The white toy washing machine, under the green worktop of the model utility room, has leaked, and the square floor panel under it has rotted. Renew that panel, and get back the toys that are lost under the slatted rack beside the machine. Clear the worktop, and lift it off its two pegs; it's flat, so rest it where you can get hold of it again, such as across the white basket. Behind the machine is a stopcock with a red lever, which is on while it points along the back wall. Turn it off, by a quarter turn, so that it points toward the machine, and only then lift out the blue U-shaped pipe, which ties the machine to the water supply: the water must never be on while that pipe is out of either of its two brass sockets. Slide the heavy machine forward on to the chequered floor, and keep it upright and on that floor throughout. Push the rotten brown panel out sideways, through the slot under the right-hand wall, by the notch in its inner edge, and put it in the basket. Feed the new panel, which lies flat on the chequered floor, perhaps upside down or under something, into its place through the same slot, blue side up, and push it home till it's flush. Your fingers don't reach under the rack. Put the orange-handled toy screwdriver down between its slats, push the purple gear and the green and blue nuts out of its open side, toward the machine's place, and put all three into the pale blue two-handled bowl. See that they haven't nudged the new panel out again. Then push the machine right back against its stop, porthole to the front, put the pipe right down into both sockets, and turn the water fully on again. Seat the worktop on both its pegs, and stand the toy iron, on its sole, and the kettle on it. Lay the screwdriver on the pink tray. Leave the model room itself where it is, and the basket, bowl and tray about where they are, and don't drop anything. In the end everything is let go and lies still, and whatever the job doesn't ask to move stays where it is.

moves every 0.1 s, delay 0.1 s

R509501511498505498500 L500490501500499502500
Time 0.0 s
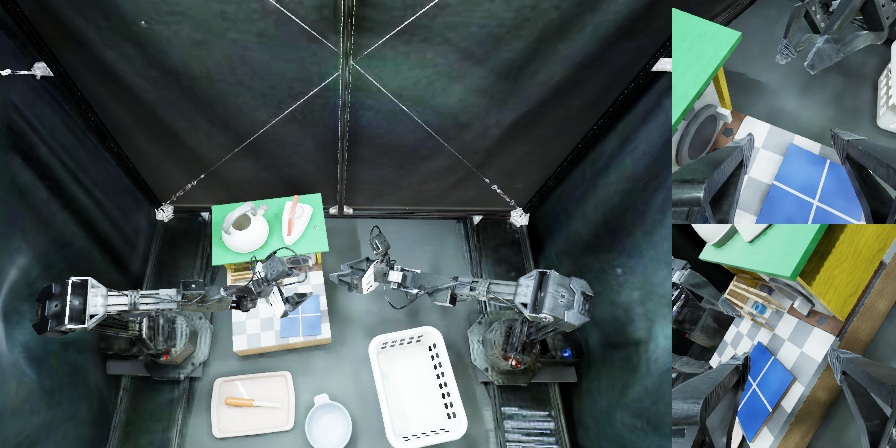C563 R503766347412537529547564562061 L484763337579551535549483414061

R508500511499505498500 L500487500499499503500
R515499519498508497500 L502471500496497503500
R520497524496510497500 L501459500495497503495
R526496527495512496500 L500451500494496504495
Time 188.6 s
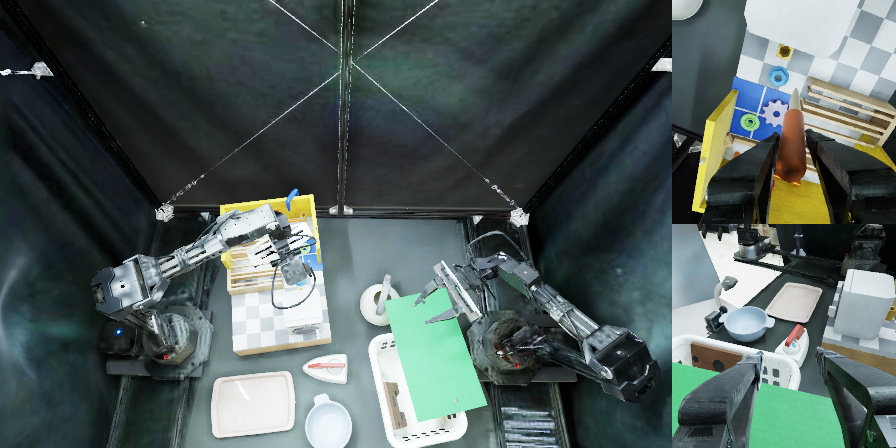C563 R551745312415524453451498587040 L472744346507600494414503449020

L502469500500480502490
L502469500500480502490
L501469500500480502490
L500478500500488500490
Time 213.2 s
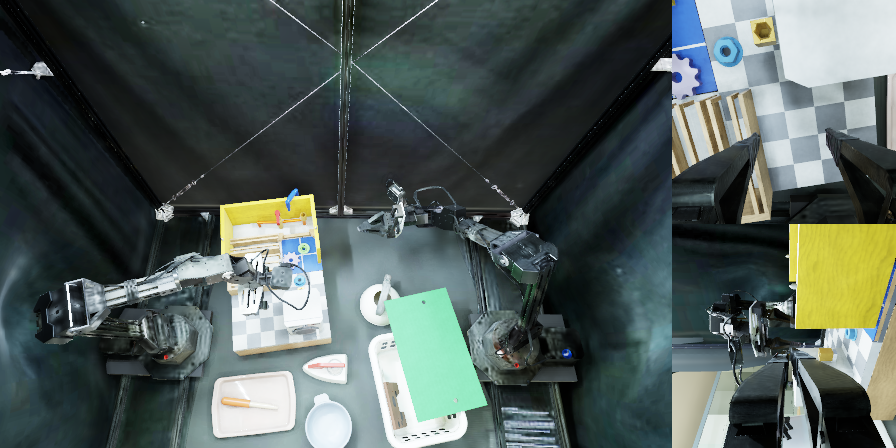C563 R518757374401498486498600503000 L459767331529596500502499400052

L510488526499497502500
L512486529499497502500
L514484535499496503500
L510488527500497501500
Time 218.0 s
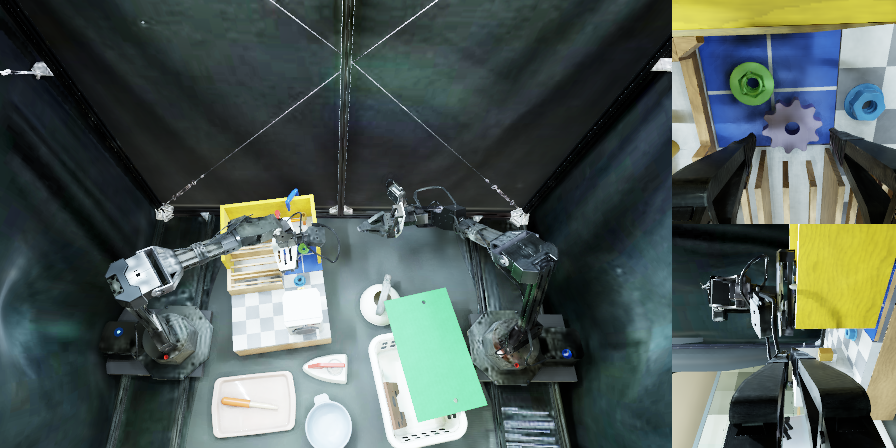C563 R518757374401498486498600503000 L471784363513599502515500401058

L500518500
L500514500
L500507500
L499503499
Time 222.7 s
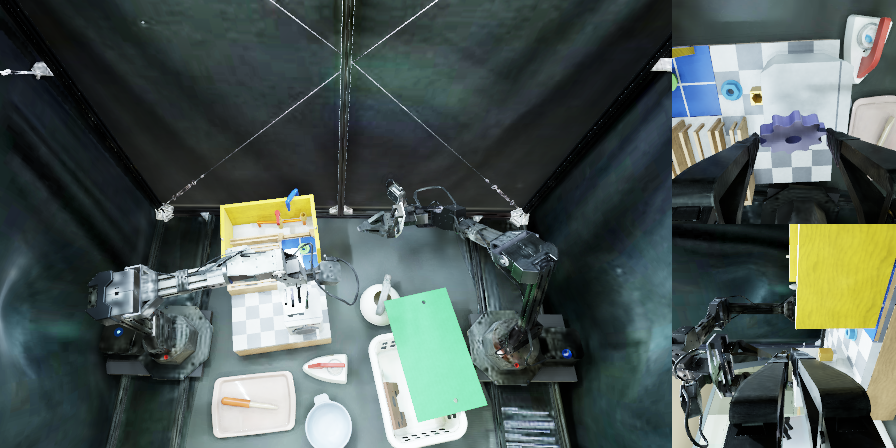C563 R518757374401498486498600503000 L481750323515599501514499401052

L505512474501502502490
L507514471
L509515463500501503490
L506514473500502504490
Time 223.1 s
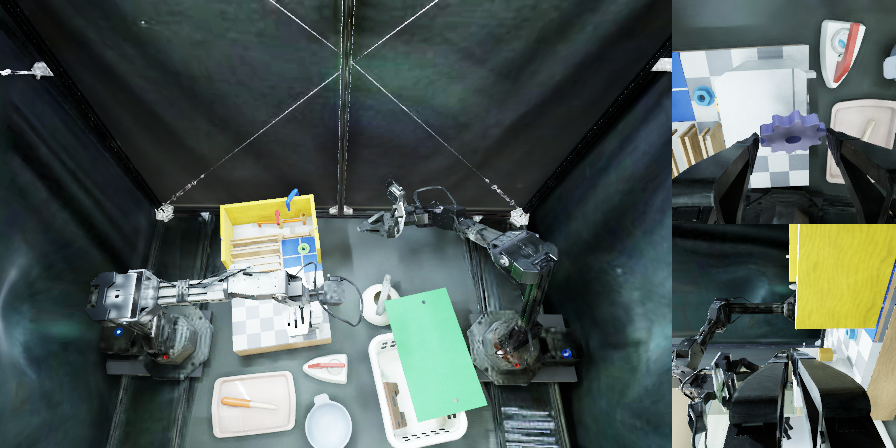C563 R518757374401498486498600503000 L484751312515599501513499401052

L508512474501502503490
L510511471
L512511462
L508510472
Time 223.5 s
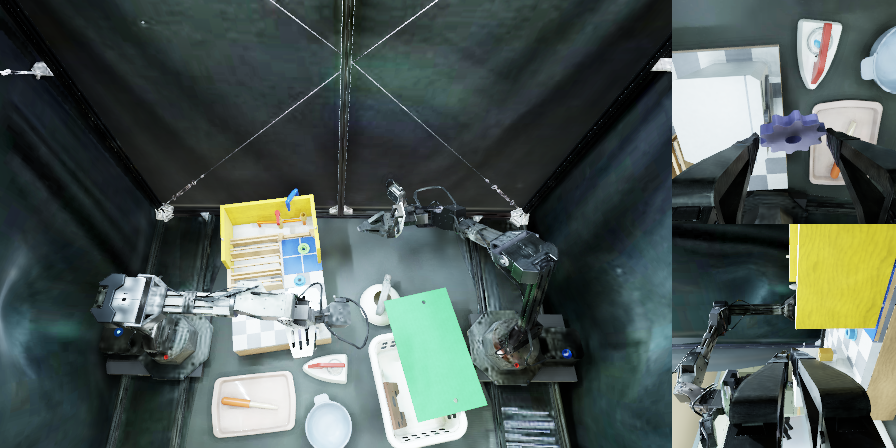C563 R518757374401498486498600503000 L486753301514599500512499401052

L509510473
L511510471
L512511464
L508510472
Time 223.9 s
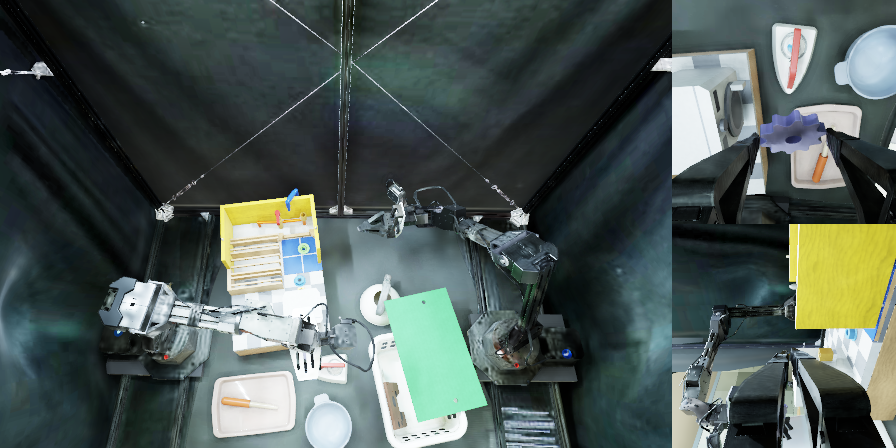C563 R518757374401498486498600503000 L488754292513599500512499401052

L508509474501502501490
L510509471
L511510464
L508509473
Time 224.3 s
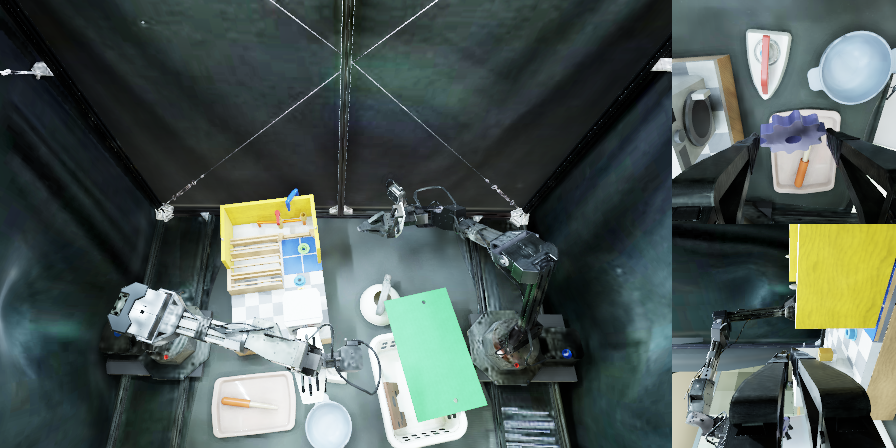C563 R518757374401498486498600503000 L492756279514599500512498401052

L508510474
L510510471502501501490
L511512464
L507510474
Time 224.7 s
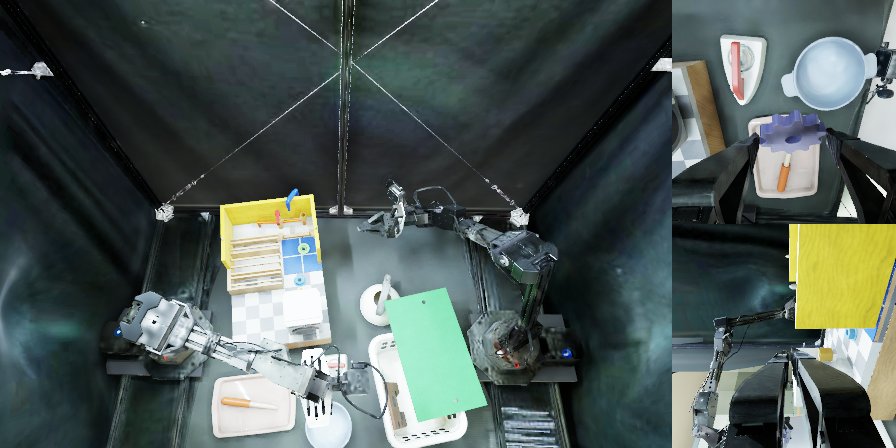C563 R518757374401498486498600503000 L495757268513599500511498401052

L506516475
L509522475
L511526470
L507534474501502500490
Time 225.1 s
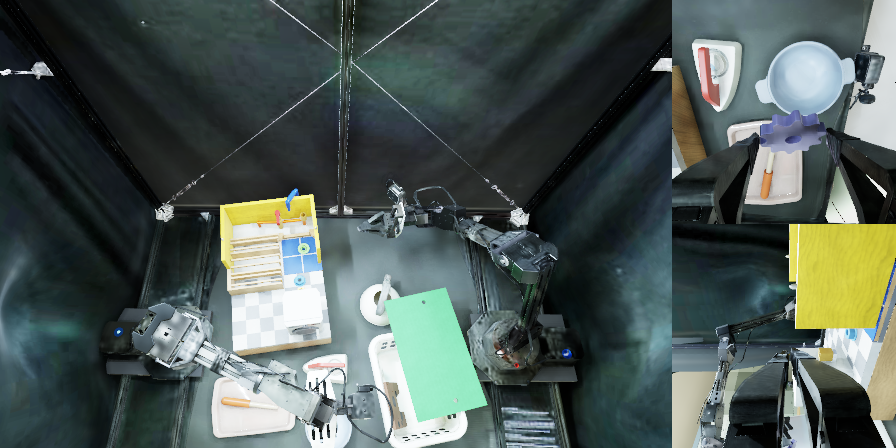C563 R518757374401498486498600503000 L497762258513599500511499401052

L505539483
L504545491
L501550497
L499552500502501502490
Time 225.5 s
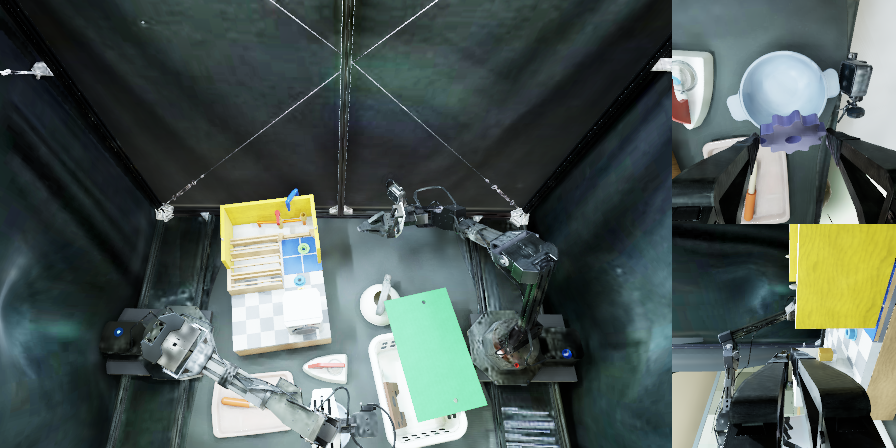C563 R518757374401498486498600503000 L500773251514599499509497400052

L498552502502502502490
L497537502502502502490
L497537503502501502490
L496543503502501502490
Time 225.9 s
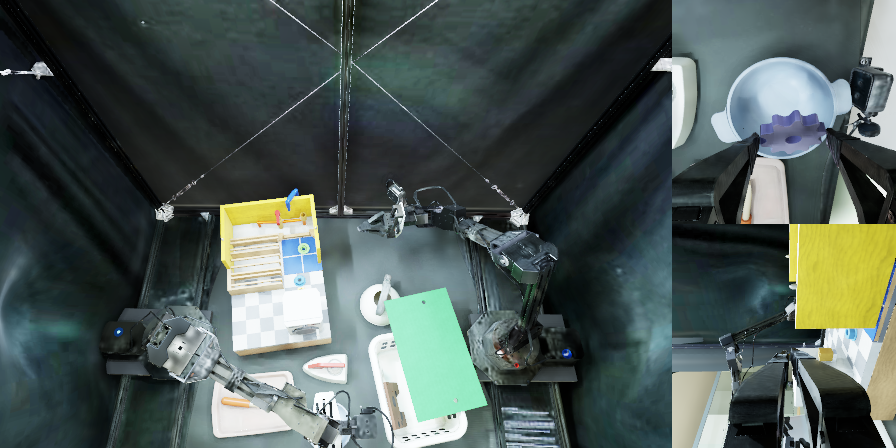C563 R518757374401498486498600503000 L500786251514599499509497400052

L496543503502501502490
L496544504502501502490
L496546505503501501490
L495543504503501502490
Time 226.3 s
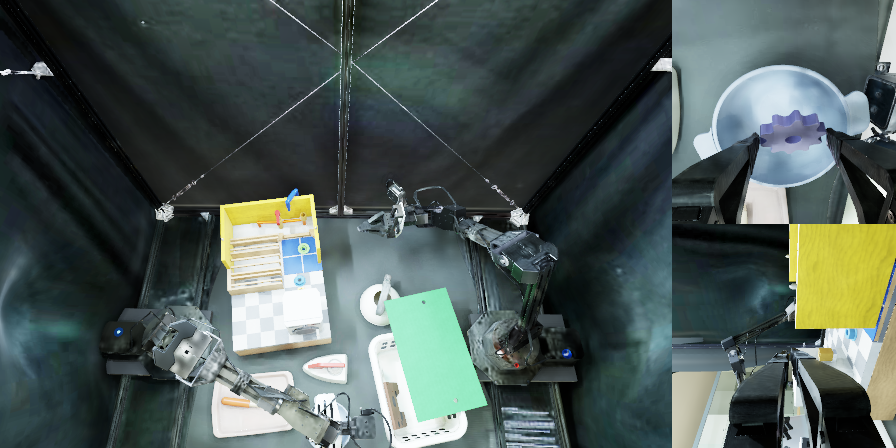C563 R518757374401498486498600503000 L500796250514599498508497400052

L495535503
L495524503
L495515503
L495510503
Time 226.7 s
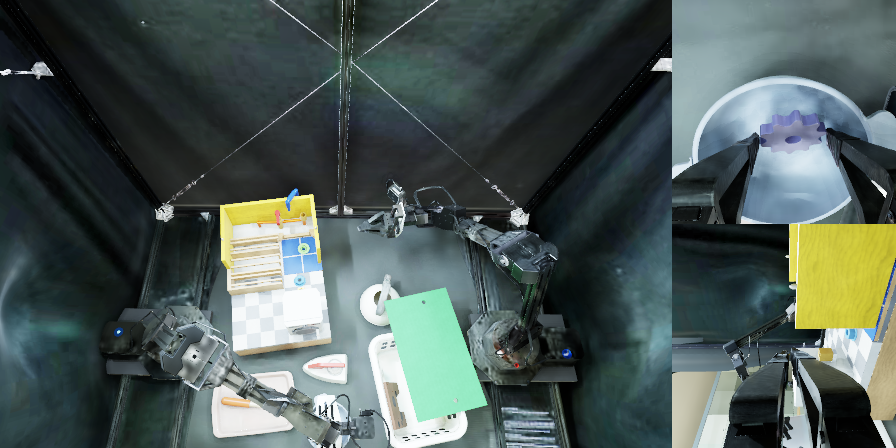C563 R518757374401498486498600503000 L501806251514599499508498400052

L495510504
L495510504
L494510504
L495507504501500501514
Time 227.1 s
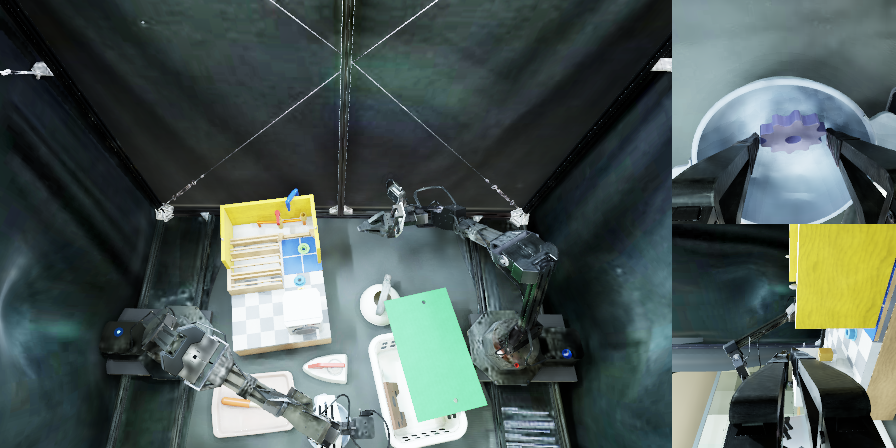C563 R518757374401498486498600503000 L500806251514599500508498400052

L496506503501500501507
L496506503501500501506
L498503502
L499502501
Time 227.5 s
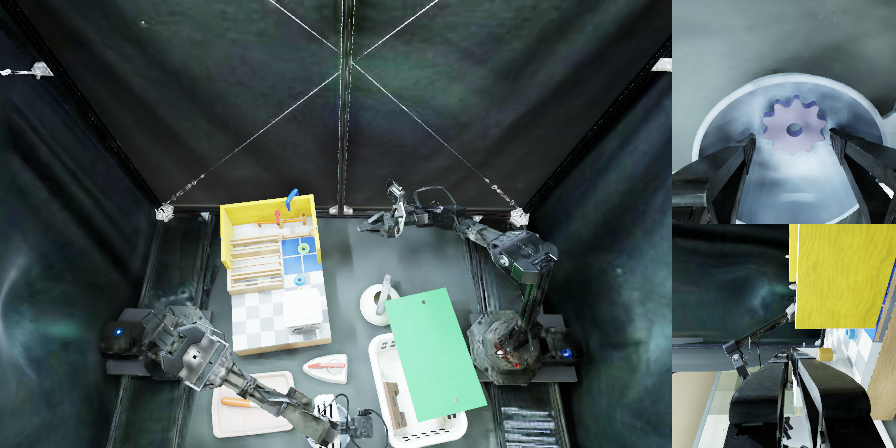C563 R518757374401498486498600503000 L499808251513599500508499400058

hold
L501490501
L500479500
L501464499
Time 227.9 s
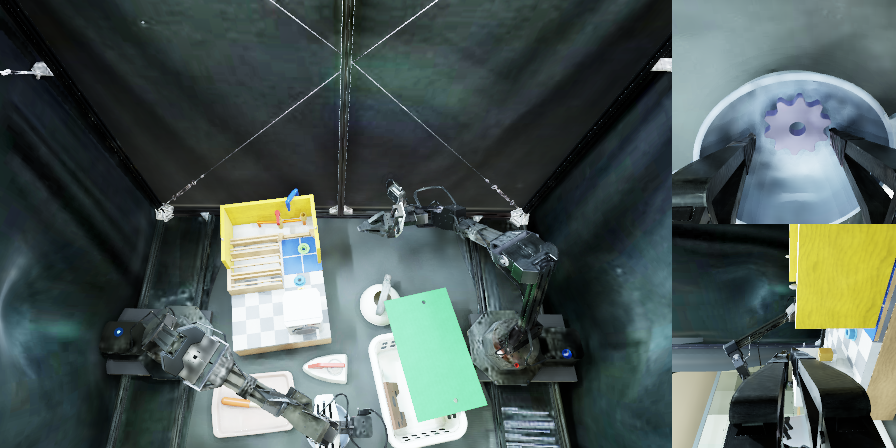C563 R518757374401498486498600503000 L498808252512599501508500400058

L505448498
L506446496498501497500
L506450496498501497500
L505466497498501497500
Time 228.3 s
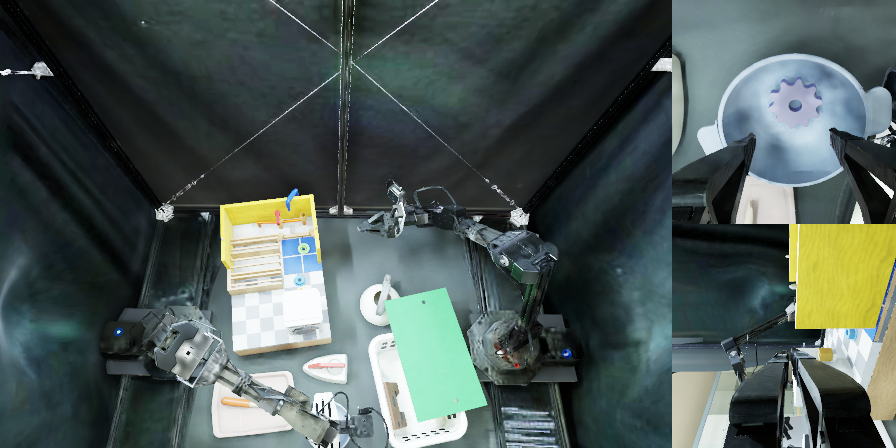C563 R518757374401498486498600503000 L498797252510599502509501400058

L505477497498501497500
L504484497498501497500
L504486497498501497500
L505486498499501497500
